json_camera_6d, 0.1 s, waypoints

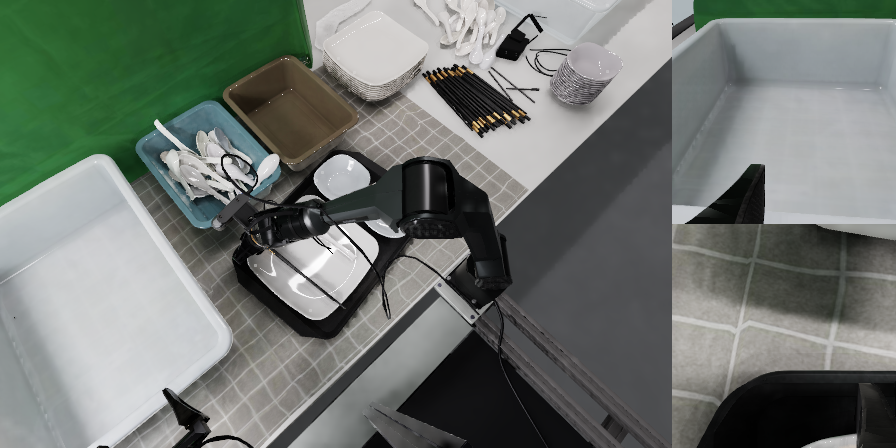R -179 28 794, -36 9 93, 62 -72 31, 18. L -282 287 508, -68 -57 46, 73 -62 30, 98. Camera 774, 0 -41 -91
{"right": {"position": [-0.179, 0.028, 0.794], "rotation": [-0.701, -0.685, -0.200, 0.619, -0.723, 0.308], "gripper": 0.018}, "left": {"position": [-0.282, 0.287, 0.508], "rotation": [-0.107, -0.539, -0.836, 0.726, -0.617, 0.305], "gripper": 0.098}}

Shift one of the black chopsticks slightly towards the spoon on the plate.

{"right": {"position": [-0.182, 0.024, 0.793], "rotation": [-0.683, -0.703, -0.200, 0.632, -0.705, 0.322], "gripper": 0.014}, "left": {"position": [-0.282, 0.287, 0.508], "rotation": [-0.098, -0.541, -0.835, 0.722, -0.616, 0.315], "gripper": 0.100}}
